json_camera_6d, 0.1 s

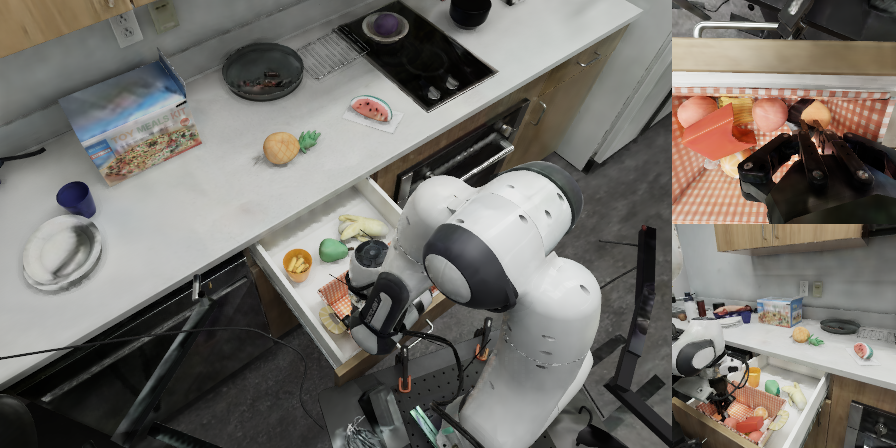R 70 243 1206, 0 54 84, -78 52 -34, 14. Camera 1239, 0 -54 -84
{"arm": {"position": [0.070, 0.243, 1.206], "rotation": [0.623, 0.657, -0.424, -0.782, 0.523, -0.339], "gripper": 0.014}}

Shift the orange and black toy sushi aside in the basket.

{"arm": {"position": [0.066, 0.211, 1.180], "rotation": [0.660, 0.630, -0.408, -0.751, 0.556, -0.357], "gripper": 0.054}}
